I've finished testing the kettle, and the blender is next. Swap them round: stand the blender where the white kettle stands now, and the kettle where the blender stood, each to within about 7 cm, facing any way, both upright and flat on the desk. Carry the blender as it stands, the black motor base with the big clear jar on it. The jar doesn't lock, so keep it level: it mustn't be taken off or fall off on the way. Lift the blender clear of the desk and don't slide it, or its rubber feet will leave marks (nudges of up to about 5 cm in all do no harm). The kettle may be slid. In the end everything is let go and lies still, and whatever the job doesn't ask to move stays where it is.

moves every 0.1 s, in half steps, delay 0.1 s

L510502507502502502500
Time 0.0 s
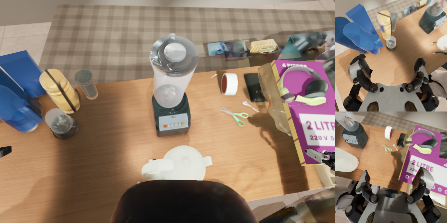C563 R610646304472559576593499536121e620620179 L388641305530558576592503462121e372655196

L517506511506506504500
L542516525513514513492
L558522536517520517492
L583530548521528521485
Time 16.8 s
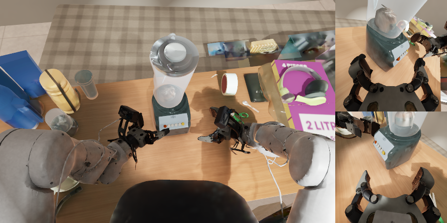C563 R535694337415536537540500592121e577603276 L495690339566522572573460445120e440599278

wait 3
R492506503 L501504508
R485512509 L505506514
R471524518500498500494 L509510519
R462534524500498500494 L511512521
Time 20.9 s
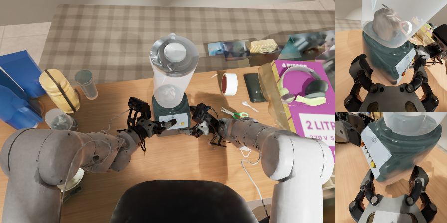C563 R518705346414535537540500592101e569615282 L501693349566522572574461445118e441605280

R470480496502494504490 L528476494502508494500
R470476498502494506490 L530472496502508494500
R470468498502494506490 L530464496505506492505
R470464496504494506490 L528458494505506492500
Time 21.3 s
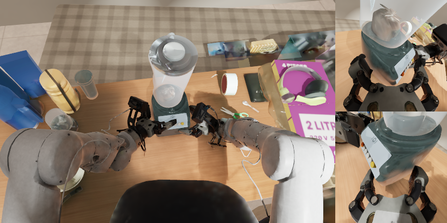C563 R518704346414535537540500592101e569614282 L501692349566522572574461445120e441604279

R472464498504494504490 L528458496505506492500
R474466498502496504490 L528458496502506494500
R476470496502496504490 L528462496502506494500
R478474497502496504490 L528464496505506492500
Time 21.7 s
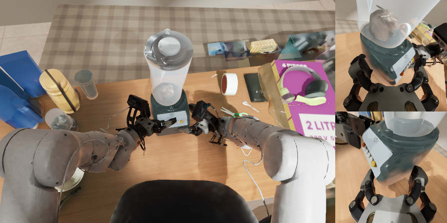C563 R517701346414535537540500592099e568612281 L501690349565523572574461445120e441602279

R478480497502496504490 L528470496505506492500
R478482499502496504490 L530472494505506492500
R478484499502496504490 L530472494504508494500
R478484499504496504490 L530474494502508494500
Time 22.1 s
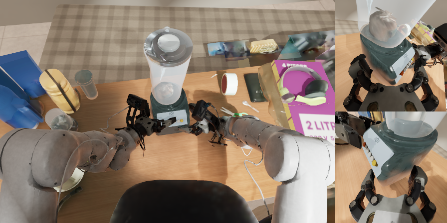C563 R517700346414535537540500592098e568611281 L501689349565522572574461445120e441601278

R478484499504494504490 L530474494502508494500
R478484497502494504490 L530474494505506492500
R478484497502496504490 L530474494505506492500
R478484497502496504490 L530476494503506492500
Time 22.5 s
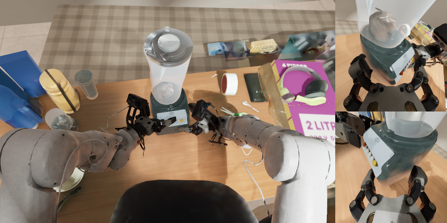C563 R517700347414535537540500592097e568611281 L501688349565522572574461445120e440601278

R478484497502496504490 L530476494502508494500
R478484497502496504490 L530476494502508494500
R478484499502496504490 L530476494505508492500
R478482499502494504490 L530474494505506492500
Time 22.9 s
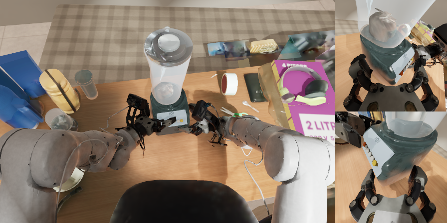C563 R517700346414535537540500592097e568611281 L501689349565523572574461445120e440601278

R478482499504494504490 L530476494505506492500
R478484497504496504490 L530476494502508494500
R478484497502496504490 L530476494502508494500
R478484497502496504490 L530476494502508494500
